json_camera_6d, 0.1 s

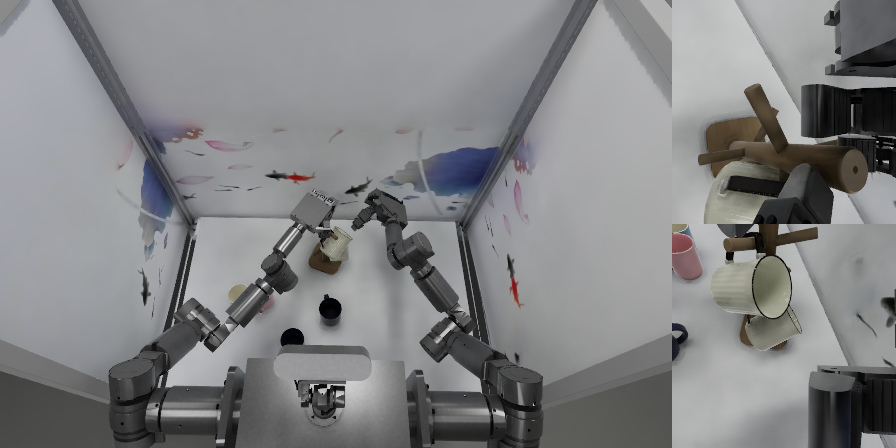R 107 -18 1335, -64 41 65, -52 39 -76, 124, tips -61 -28 152, -103 -169 146, -78 -190 142, -6 -90 64. L -39 -12 1352, 13 50 86, 11 -87 49, 0, tips -57 96 113, -59 121 118, -22 93 83, -11 105 32. Camera 1418, 1 -54 -84
{"right": {"position": [0.107, -0.018, 1.335], "rotation": [0.564, 0.825, 0.031, -0.521, 0.385, -0.761], "gripper": 0.124, "thumb": [-0.061, -0.028, 0.152], "index": [-0.103, -0.169, 0.146], "middle": [-0.078, -0.190, 0.142], "ring": [-0.006, -0.090, 0.064]}, "left": {"position": [-0.039, -0.012, 1.352], "rotation": [-0.985, -0.028, 0.168, 0.108, -0.866, 0.488], "gripper": 0.000, "thumb": [-0.057, 0.096, 0.113], "index": [-0.059, 0.121, 0.118], "middle": [-0.022, 0.093, 0.083], "ring": [-0.011, 0.105, 0.032]}}

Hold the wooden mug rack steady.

{"right": {"position": [0.107, -0.018, 1.335], "rotation": [0.565, 0.825, 0.031, -0.521, 0.386, -0.761], "gripper": 0.124, "thumb": [-0.062, -0.027, 0.152], "index": [-0.103, -0.170, 0.146], "middle": [-0.079, -0.190, 0.142], "ring": [-0.006, -0.090, 0.064]}, "left": {"position": [-0.037, -0.012, 1.352], "rotation": [-0.978, -0.070, 0.196, 0.159, -0.860, 0.485], "gripper": 0.000, "thumb": [-0.057, 0.095, 0.114], "index": [-0.059, 0.121, 0.117], "middle": [-0.022, 0.093, 0.083], "ring": [-0.011, 0.105, 0.032]}}
